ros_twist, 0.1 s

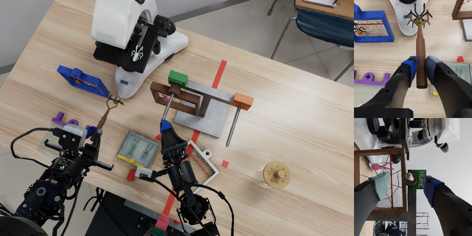R 290 82 202, 75 67 -2, 2 0 100, 41. L 219 235 176, 85 3 -52, 2 -100 -2, 11. Camera 160 -3 820, 25 10 -96, 38 -93 0

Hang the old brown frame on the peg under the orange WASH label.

right_twist: {linear: {x: 0.131, y: -0.012, z: -0.011}, angular: {x: 0.00, y: 0.08, z: -0.05}}
right_gripper: {position: 0.040}
left_twist: {linear: {x: -0.002, y: -0.004, z: 0.003}, angular: {x: 0.01, y: -0.01, z: -0.03}}
left_gripper: {position: 0.000}
